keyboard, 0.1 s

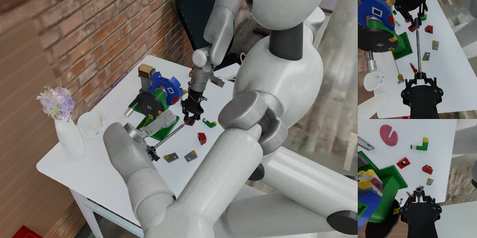R 36 864 800, -20 96 -21, 73 0 -69, 20. L -102 867 652, 17 84 51, 70 26 -66, 22. Camera 983, 0 73 68, 100 0 0

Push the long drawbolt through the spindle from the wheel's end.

R> a2 s2 x3 L> x22
